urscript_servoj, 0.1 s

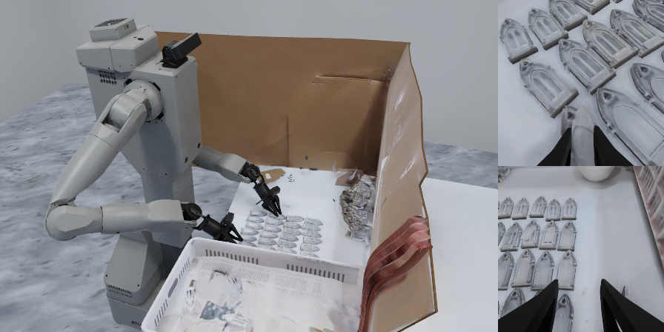R joints 22 -59 22 126 -61 -8 -35, 439 -262 125, 86 12 -50, 8 -99 -9, 37. L joints -16 4 -12 -107 -19 36 21, 497 70 20, 71 -33 -62, -49 -86 -10, 18. Camera 887 -1392 1306, -28 78 -56, 94 34 0
servoj([0.3796, -1.0307, 0.3785, 2.1987, -1.0562, -0.1370, -0.6141]) # right
rq_move(151) # right
servoj([-0.2768, 0.0625, -0.2067, -1.8645, -0.3302, 0.6232, 0.3741]) # left
rq_move(203) # left

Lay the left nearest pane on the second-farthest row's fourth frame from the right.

rq_move(150) # right
servoj([-0.2770, 0.0665, -0.2094, -1.9006, -0.3339, 0.6700, 0.3887]) # left
rq_move(217) # left
